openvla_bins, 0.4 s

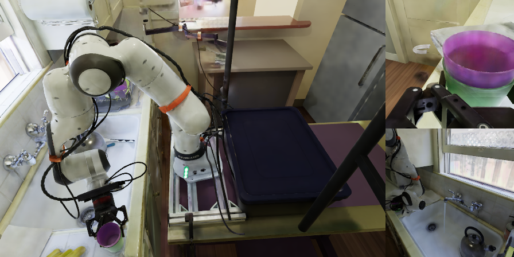R -279 391 758, 40 81 -42, -91 31 -28, 71. Camera 862, 0 -74 -67

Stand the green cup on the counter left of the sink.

128 133 133 128 128 129 89
